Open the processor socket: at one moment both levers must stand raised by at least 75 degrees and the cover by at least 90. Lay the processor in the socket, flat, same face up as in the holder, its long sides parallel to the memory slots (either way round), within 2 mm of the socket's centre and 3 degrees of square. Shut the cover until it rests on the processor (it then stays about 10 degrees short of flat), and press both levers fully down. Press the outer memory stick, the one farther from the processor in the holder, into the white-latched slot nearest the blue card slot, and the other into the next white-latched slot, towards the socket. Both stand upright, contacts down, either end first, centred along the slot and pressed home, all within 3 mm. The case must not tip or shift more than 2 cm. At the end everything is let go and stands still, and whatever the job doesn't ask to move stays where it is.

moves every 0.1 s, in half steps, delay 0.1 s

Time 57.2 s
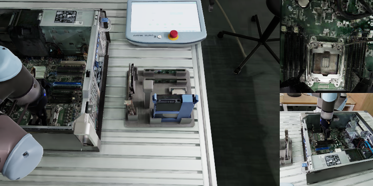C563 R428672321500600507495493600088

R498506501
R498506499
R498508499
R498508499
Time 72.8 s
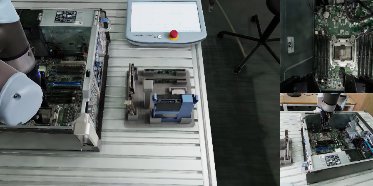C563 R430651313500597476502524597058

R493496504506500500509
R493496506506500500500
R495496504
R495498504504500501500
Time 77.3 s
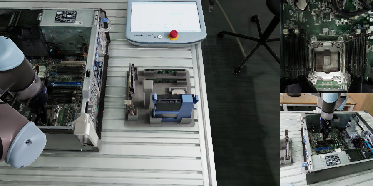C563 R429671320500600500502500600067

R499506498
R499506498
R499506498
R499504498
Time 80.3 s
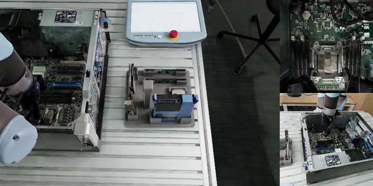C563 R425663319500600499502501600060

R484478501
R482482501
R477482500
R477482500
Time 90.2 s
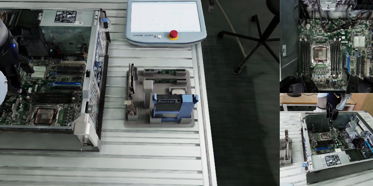C563 R426629326500600500502500600057

R512478507
R507488504
hold
hold
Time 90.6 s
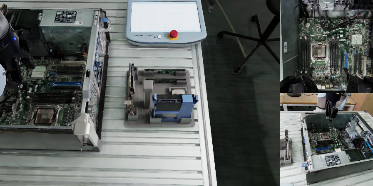C563 R428627327500600500502500600057

hold
R507498504500504500500
R527494515500514500500
R558488529500532500500
R592484544500548500500
R623482552500564500500
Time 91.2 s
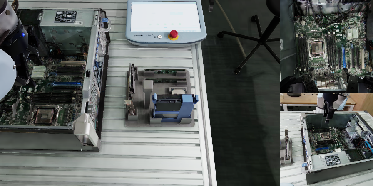C563 R436625331500600500518500598057

R651484554500574500500
R675488549500584500500
R693494542500588500500
R706502529500592500500
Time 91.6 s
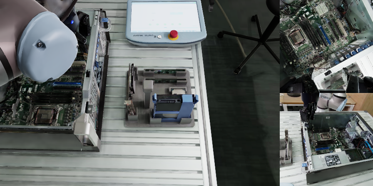C563 R466622340500600500563500578057

R711510516500590500500
R707516502500588500500
R695520489500580500500
R675524480500572500500
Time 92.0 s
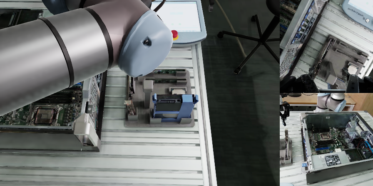C563 R503624341500600500594500533057

R647524474500560500500
R612522476500548500500
R570514482500530500500
R531508493500514500500
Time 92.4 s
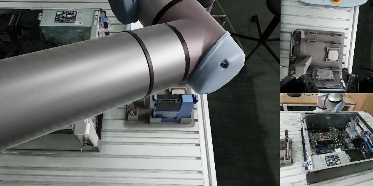C563 R525628337500600500600500502057

R508502500
hold
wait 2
R505522503
R514580506
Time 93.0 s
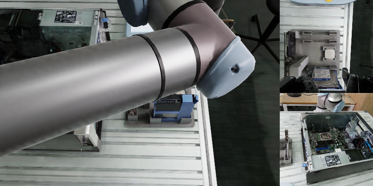C563 R527629337500600500600500500057

R521652508
R520696505501502502500
R512688499
R502636493499504502500
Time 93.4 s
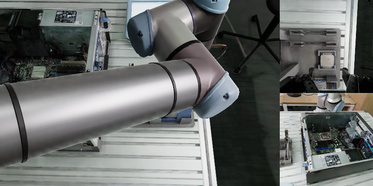C563 R530658338500600501600500499057

R496566495
R497518497
hold
hold
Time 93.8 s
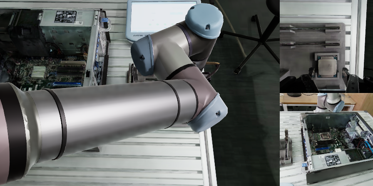C563 R530667338499600500600501498057

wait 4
R500506500
R500510500
R502514499
R500516500
R500516500
R500514500
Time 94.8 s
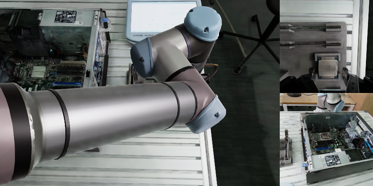C563 R530669338499600500600501498057

R500512500
R500510500
R500510500
R500508500
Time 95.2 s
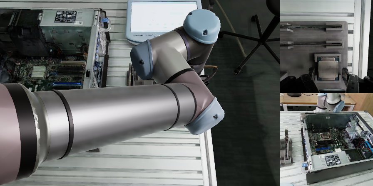C563 R530670338499600500600501498057

R500508500
R500508500
R502508501
R502508501
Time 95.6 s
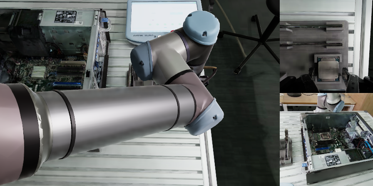C563 R530672338499600500600501498057

R501508502
R502506501
R500508500
R500508500
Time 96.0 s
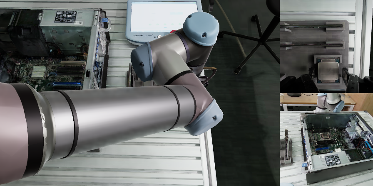C563 R530673338499600500600501498057

R500508500
R502508499
R502506499
R502504499
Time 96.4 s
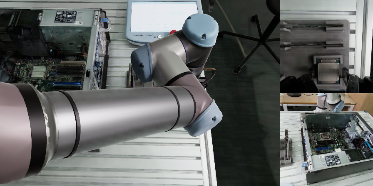C563 R530674338499600500600501498057

hold
hold
hold
R500502500500500500460
R500500500501500498460
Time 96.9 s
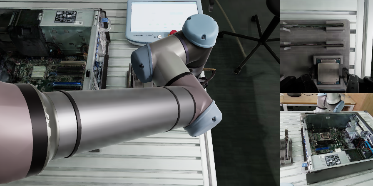C563 R530674338499600500600501498056

R502500499501500498460
R500500500500500500460
R500500500500500500460
R500500500500500500460
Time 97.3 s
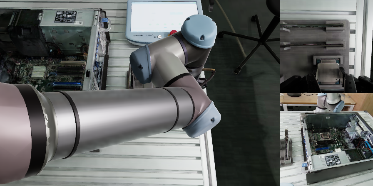C563 R530674338500600500600500498044

hold
hold
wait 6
R499488498
R500476500
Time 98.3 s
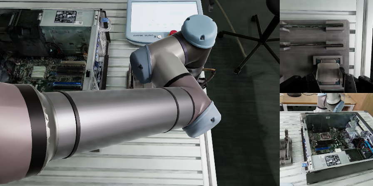C563 R530674338500600500600500498044

R502466499
R505470503
R502482501
R502492501
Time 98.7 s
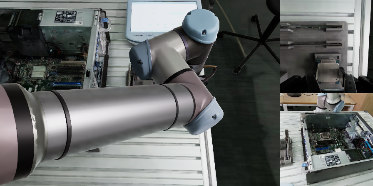C563 R530669338500600500600500498044

R502496501
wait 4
R505480503
R510434507
R514372513
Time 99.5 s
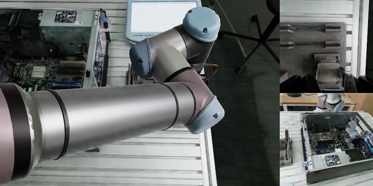C563 R530665338500600500600500498044

R508322514
R497304511
R487322504
R487376500
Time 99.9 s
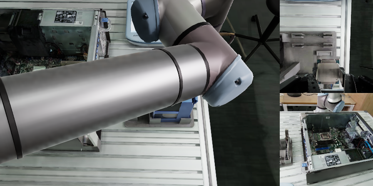C563 R531633340500600500600500498044

R492442500
R496486501
hold
hold
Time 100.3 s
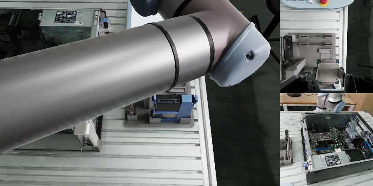C563 R530625340500600500600500498044

hold
R488498503501496502490
R459492508500484500490
R413484515500468500490
R368478518500450500490
R332474516500436500490
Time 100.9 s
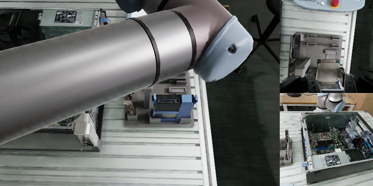C563 R517623342500600500599500514044

R302476508498424501490
R282482495500416500490
R273490479500410500490
R272500460500408500490
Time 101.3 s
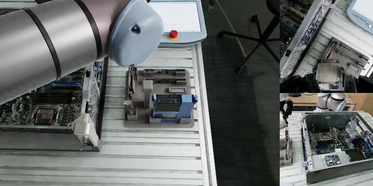C563 R480619342500600500579500561044

R280510447500408500490
R297522434500412500490
R320530427500418500490
R346532428500426500490
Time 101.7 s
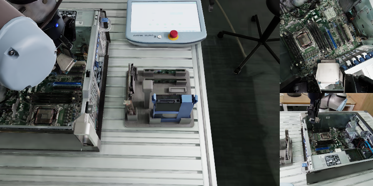C563 R442622331500600500535500594044

R377532436500438500490
R410528447500452500490
R446520466500470500490
R477508484500486500490
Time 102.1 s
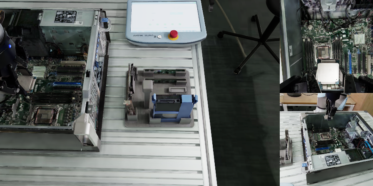C563 R424627321500600500503500600044

R495502497
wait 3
R501514502
R506544507
R510588512
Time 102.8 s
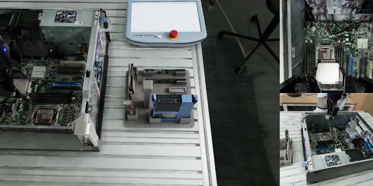C563 R424630321500600501502499600044

R510624512
R505644503
R500646492
R492632481
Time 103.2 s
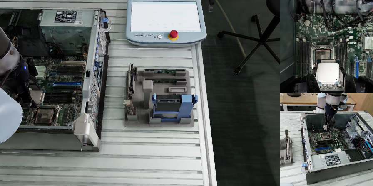C563 R425653322500600501502499600044

R490604480
R491566482
R497530490
R499510496
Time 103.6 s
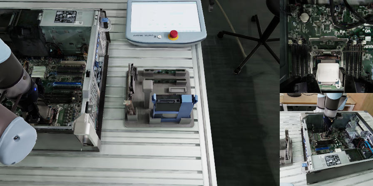C563 R423667319500600500502500600044

hold
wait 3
R499504498
R500506500
R500508500
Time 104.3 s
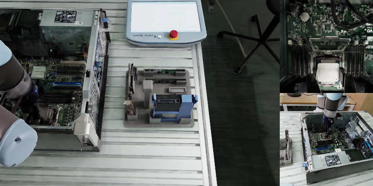C563 R423668319500600500502500600044

R500508500
R500508500
R500506500
R500506500
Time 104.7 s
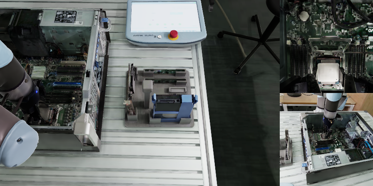C563 R424669319500600500502500600044

R500506500
R500506500
R500506500
R500506500
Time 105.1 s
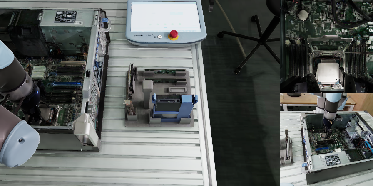C563 R424670319500600500502500600044

R500506500
R500506500
R499506498
R499506498
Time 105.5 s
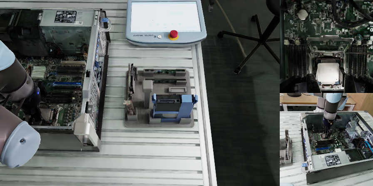C563 R424671319500600500502500600044

hold
hold
hold
hold
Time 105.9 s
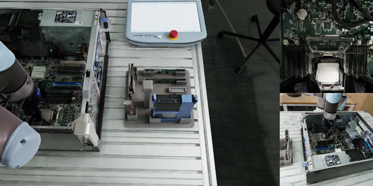C563 R424671320500600501502499600044

hold
R499502498498500501514
R499502498498500501506
R499502498498500501506
hold
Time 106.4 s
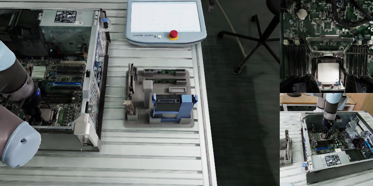C563 R424672319500600500502500600053

hold
hold
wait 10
R499488498
R499476498
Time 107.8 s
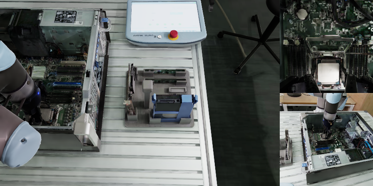C563 R423672319500600500502500600050

R500466500
R502464501
R502464501
R503470503
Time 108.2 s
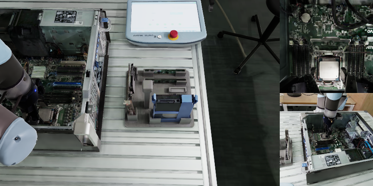C563 R423666319499600500502500600050

R497472503502500499485
R492472502500500500485
R488466501500500500485
R488466503
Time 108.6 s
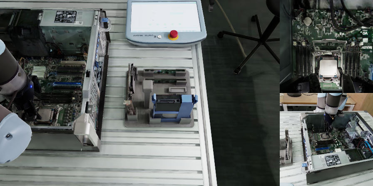C563 R422661319499600499502501600035

R492476502
R492476502501500498485
R490474501501500498485
R488466501502500499485
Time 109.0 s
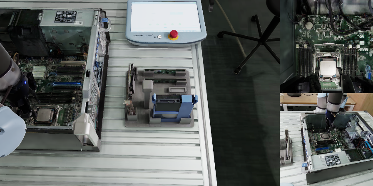C563 R420656319500600500502500600021

R488466501
R492476502
R497486503
R501496502
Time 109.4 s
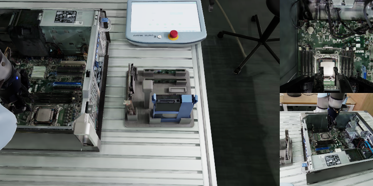C563 R419652319500600500502500600020

hold
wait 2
R488496501500500500480
R475494501500500500480
R467494501500500500481
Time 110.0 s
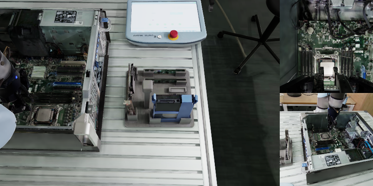C563 R417651320500600500502500600005

R467494501500500500495
R467494501
R471494500
R471500500
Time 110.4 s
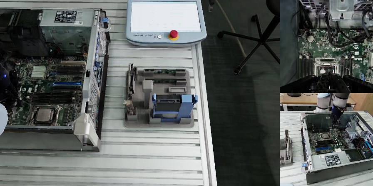C563 R411650320500600500502500600000

R471504500
R467506501
R466508499
R466510499
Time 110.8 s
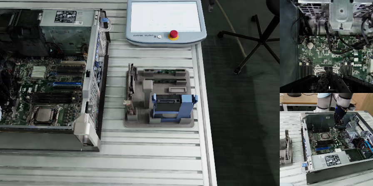C563 R406651320500600500502500600000

R466510499
R470508498
R489514499
R510522497
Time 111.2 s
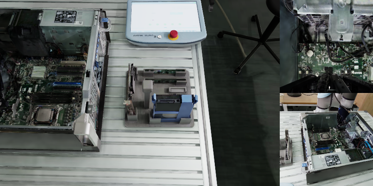C563 R401652320500600500502500600000

R522528498
R522528498
R525518499
R529508498
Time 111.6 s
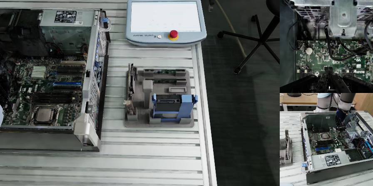C563 R405657320500600500502500600000

R533498499
R534496496
R529498498
R529498500
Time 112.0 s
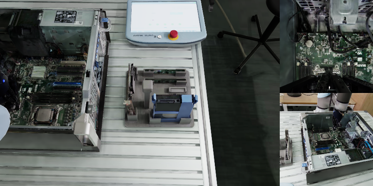C563 R410656320500600500502500600000

R529502500
R535502500
R535502498
R527502498
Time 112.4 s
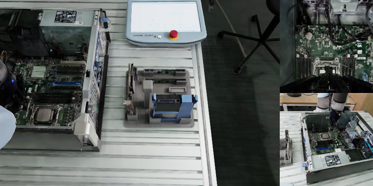C563 R416656320500600500502500600000

R525508499
R523514500
R525518499
R520516498
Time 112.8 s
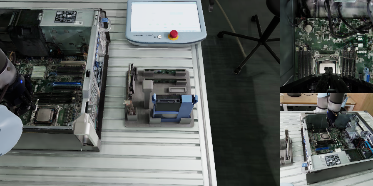C563 R420658320500600500502500600000

R518514497
R516514497
R514512498
R510512499
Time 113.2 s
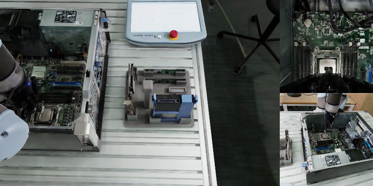C563 R423660320500600500502500600000

R508512498
R508514498
R508512498
R508512498
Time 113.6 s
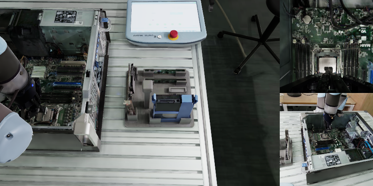C563 R424662320500600500502500600000

R506510498
R506510498
R504508499
R503508497
